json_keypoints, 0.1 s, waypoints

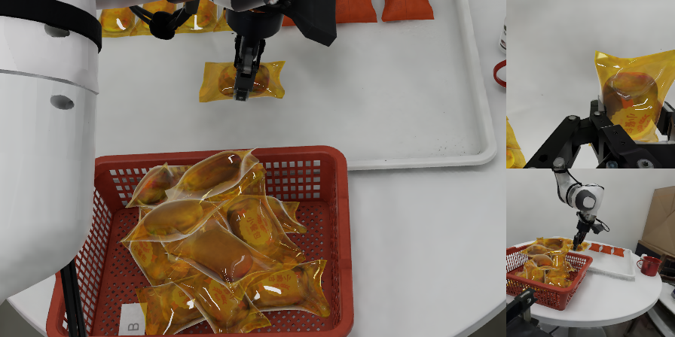R 690 58 64, 0 25 -97, -99 -12 -3, 49. Camera -97 -209 855, 61 21 -76, 19 -97 -12
{"arm": {"points": [690.7, 28.8, 180.0, 724.4, 62.5, 64.6, 655.9, 54.4, 62.8]}}

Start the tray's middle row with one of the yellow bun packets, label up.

{"arm": {"points": [679.2, 25.1, 183.6, 689.6, 56.1, 67.3, 661.1, 52.9, 67.4]}}
